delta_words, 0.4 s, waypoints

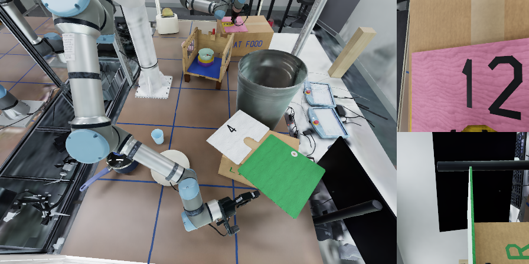R 245 769 207, 93 -1 36, 1 100 0, 24. L 310 745 1754, -5 81 58, 8 59 -81, 30. Camera 991, 0 82 57, 100 0 0

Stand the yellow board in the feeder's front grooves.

R away 1 tipaway 0 L up 3 away 1 tipaway 0 open 1
